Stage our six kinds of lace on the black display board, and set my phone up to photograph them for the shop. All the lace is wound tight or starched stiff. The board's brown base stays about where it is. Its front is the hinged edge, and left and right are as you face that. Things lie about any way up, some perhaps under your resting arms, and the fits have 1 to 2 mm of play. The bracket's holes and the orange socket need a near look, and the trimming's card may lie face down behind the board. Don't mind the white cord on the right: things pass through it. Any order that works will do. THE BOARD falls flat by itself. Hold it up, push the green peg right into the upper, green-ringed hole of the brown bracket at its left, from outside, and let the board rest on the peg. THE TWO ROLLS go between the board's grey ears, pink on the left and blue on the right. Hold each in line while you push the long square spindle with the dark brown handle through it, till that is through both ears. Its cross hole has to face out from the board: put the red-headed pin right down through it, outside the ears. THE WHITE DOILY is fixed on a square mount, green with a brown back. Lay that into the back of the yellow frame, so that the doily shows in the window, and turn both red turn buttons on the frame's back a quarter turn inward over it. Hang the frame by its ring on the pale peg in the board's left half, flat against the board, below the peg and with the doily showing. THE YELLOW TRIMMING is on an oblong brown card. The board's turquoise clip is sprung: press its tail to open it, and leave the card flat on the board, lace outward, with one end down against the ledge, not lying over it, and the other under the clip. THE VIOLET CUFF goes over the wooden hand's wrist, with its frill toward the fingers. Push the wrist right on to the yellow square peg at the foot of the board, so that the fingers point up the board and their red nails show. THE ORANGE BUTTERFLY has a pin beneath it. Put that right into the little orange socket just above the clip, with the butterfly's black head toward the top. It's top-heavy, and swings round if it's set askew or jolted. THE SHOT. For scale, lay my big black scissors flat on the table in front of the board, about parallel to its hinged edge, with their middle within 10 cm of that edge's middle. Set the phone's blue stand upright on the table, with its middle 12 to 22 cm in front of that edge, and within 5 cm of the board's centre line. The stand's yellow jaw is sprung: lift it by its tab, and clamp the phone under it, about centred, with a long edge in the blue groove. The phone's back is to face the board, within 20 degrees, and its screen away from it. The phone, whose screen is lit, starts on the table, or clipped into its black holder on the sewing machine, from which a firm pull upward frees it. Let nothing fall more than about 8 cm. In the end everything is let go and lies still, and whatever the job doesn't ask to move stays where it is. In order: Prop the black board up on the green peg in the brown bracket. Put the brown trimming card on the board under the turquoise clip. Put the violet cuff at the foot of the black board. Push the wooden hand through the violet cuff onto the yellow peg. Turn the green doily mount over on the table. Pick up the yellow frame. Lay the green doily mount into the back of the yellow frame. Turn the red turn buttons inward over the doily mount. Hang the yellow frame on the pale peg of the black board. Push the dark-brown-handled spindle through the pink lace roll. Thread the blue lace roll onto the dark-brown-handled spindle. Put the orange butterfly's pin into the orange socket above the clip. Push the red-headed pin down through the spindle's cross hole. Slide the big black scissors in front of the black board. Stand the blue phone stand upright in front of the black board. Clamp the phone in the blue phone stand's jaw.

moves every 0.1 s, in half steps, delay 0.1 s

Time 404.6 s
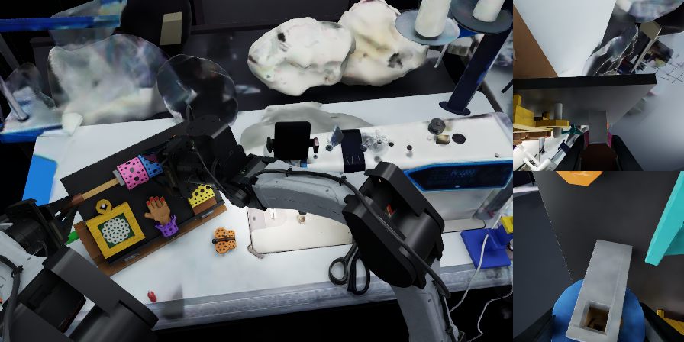C555 R449663372414536535523591464048 L418664351529544585466422552017

hold
hold
L500500502
L502500502
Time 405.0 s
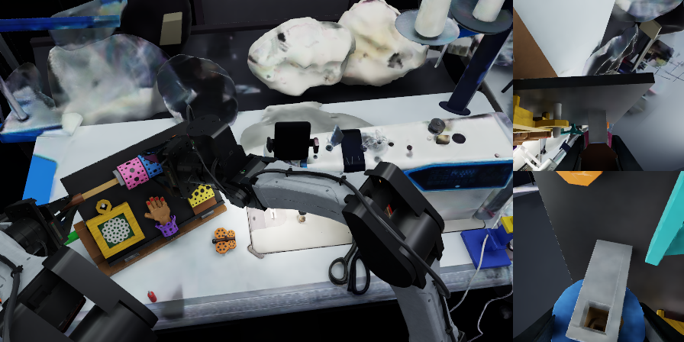C555 R449663372414536535523591464048 L418663351529544585467421552017

L504500504
L504500504
L506500504
L507500507
L507500507
L507500507
L511500507
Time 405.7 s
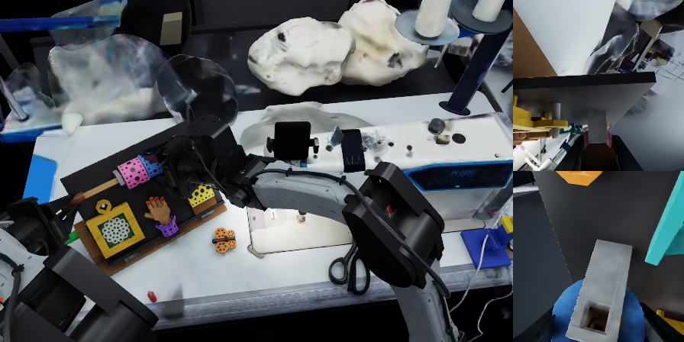C555 R449663372414536535523591464048 L418663352529544585467421552017

L515500509
L515500509
L515498509
L515496509
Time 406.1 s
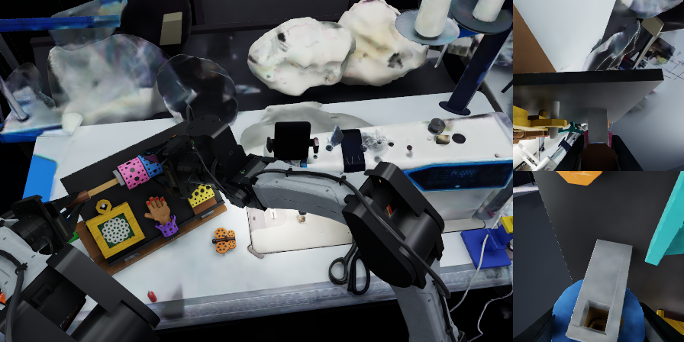C555 R449663372414536535523591464048 L420664353530544585466422553017

L513496509500496504500
L515496509500496504500
L515496509500496504500
L511498507502496506500
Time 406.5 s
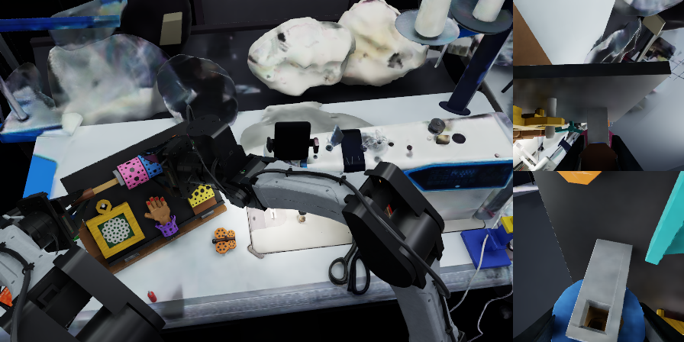C555 R449663372413536535523591464048 L422664354531544584466422553017

L513498509502496506500
L515498509502496506500
L513498509
L513498509
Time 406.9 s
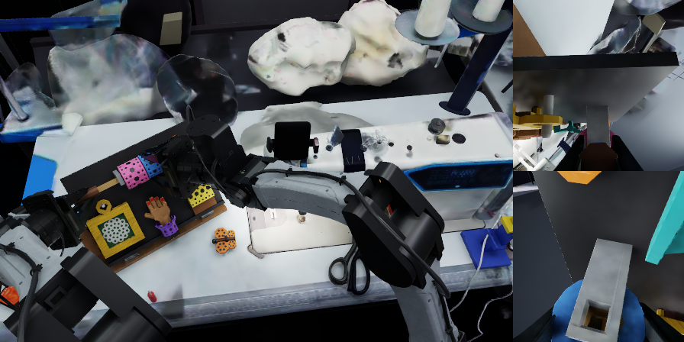C555 R449663372413536535523591464048 L424664355530544585466422553017

L515498509
L513498509
L515498509
L515498511
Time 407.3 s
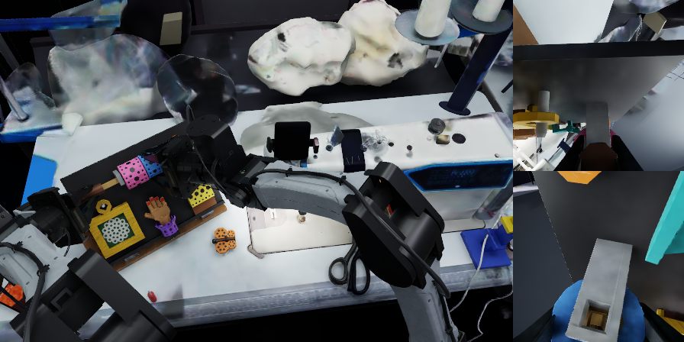C555 R449663372413536535523591464048 L426663357530544585466422553017

L513498509
L515498511
L515498511
L513498509
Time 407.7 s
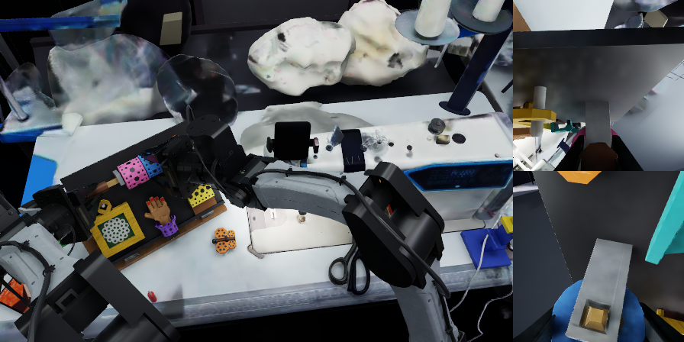C555 R449663372413536535523591464048 L428663358530545584466422553017

L513498511
L515498511
L513498511
L515498511
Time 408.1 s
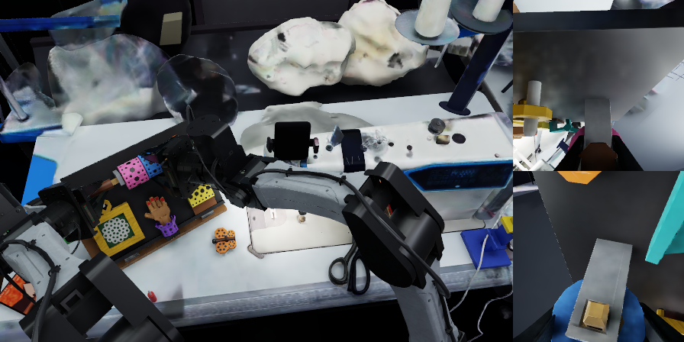C555 R449663372413536535523591464048 L430663359530545584466422553017

L515498511
L513498509
L509498507
L506500504
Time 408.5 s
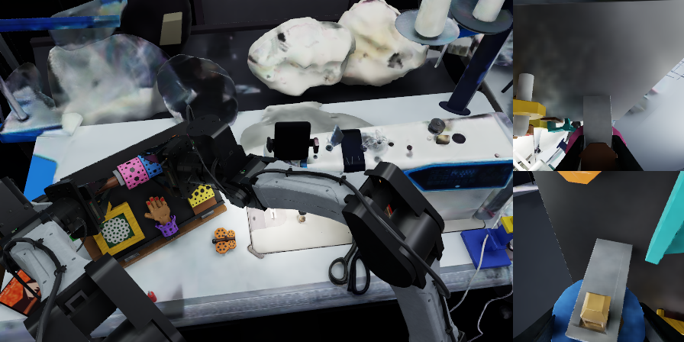C555 R449663372413536535523591464048 L432663360530545584466422553017

hold
hold
hold
hold
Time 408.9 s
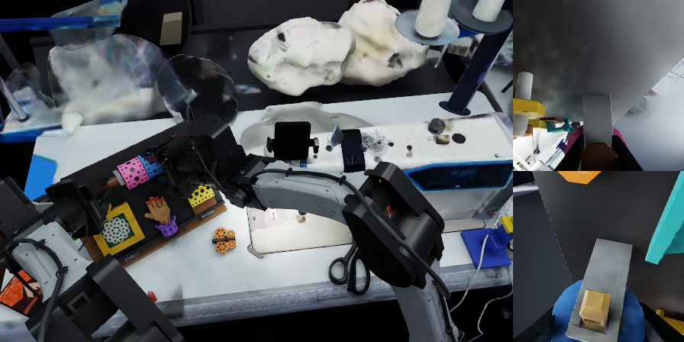C555 R449663372413536535523591464048 L432663360529545585466422553017

hold
hold
hold
hold
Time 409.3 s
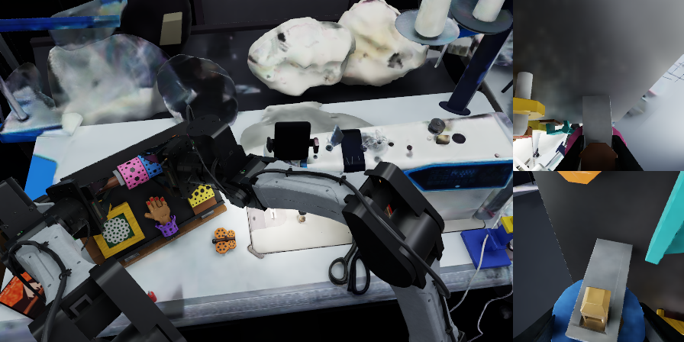C555 R449663372413536535523591464048 L432663360528545585467421552017

R500500500500500500532 L502500502500502500520
R500500500500500500532 L502500502500502500520
R500500500500500500523 L500498500500502500513
L494498498
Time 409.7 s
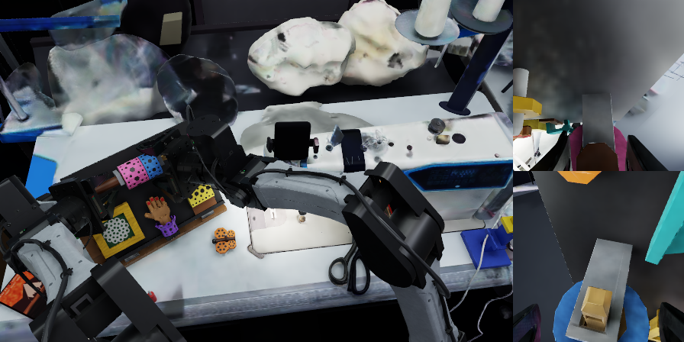C555 R449663372413536535523591464078 L433663361528545585467421552036

L494498498
L496498498
L498500500
hold
hold
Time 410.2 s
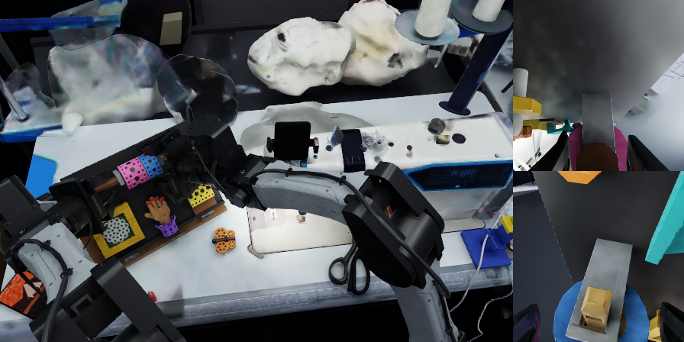C555 R449663372413536535523591464078 L433663361528545585468421552036

hold
hold
hold
hold
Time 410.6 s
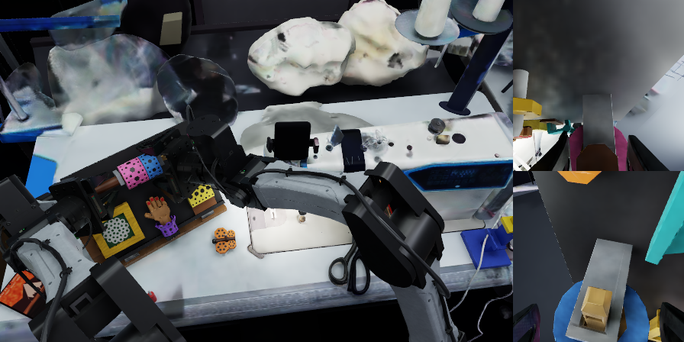C555 R449663372413536535523591464078 L433664361529545585468421553036

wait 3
R508498497 L495490486
R517494493 L490484469
R527490488 L487478457
R537486485 L492474451
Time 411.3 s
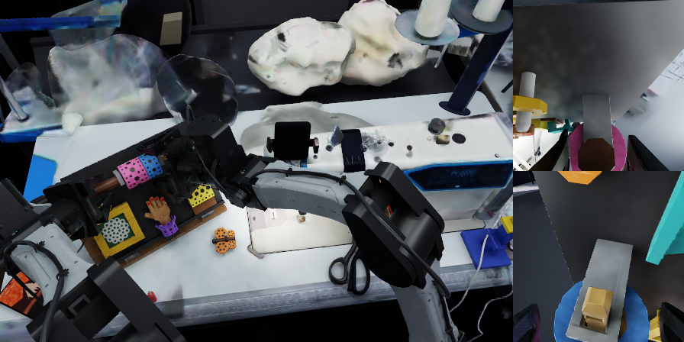C555 R449664372413536535523590464078 L430663359528545585467422553036

R559480469503498492500 L500468450
R572464454509496489500 L502464450
R567476439514492477500 L509472465
R555498434517490465500 L514482479
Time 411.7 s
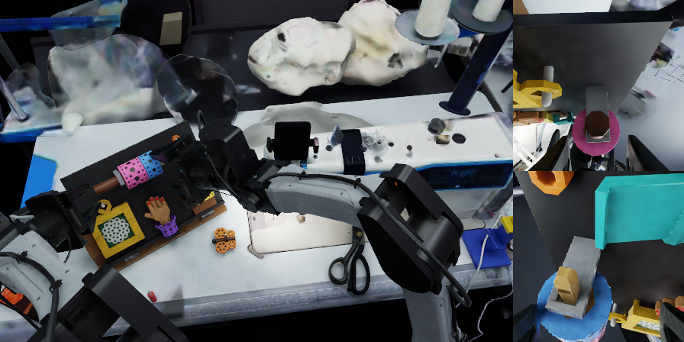C555 R456664368415540535527590465078 L427660352527545585466422552036

R547530440518490453500 L519490489
R543558435514490445500 L517490493
R547566438515490441500 L510488497
R554560446517492439500 L506492498
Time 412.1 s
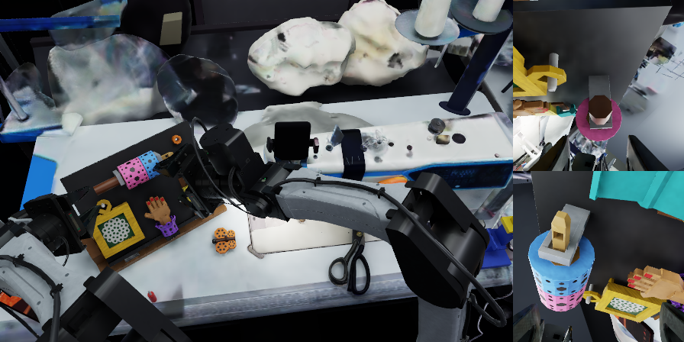C555 R460665361421551534545586475078 L428658350529545585467422553036

R560550455519492439460
R561540463521492441460
R563532469521492443473
R560522475523492444494
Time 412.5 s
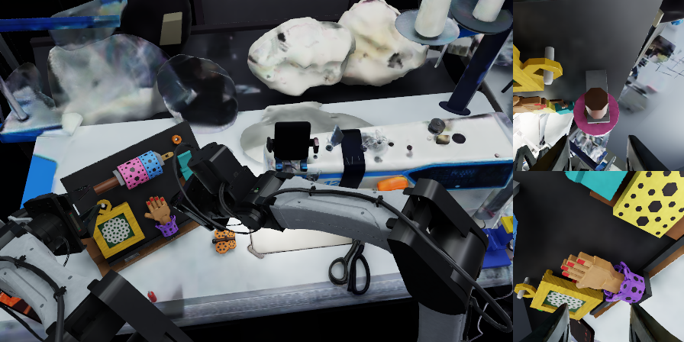C555 R466675354436568534568572485039 L429657350529544585468421552036

R560514477522492446500
R560514479523492444500
R564518477523492442500
R568522477521492439500
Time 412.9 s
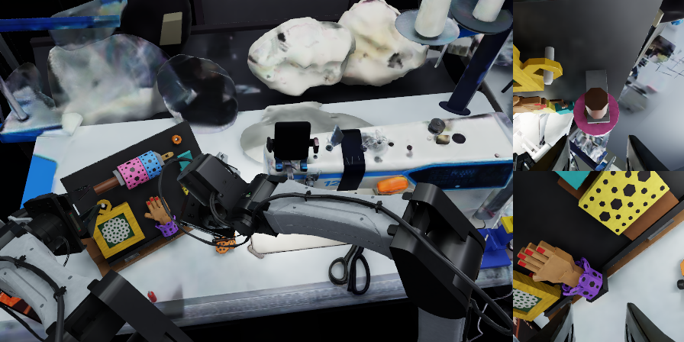C555 R471678351451578538584555496035 L429657350529544585468421552036

R570528477521492439500
R570530477521492437500
R572534478519492435500
R572536478519492435500
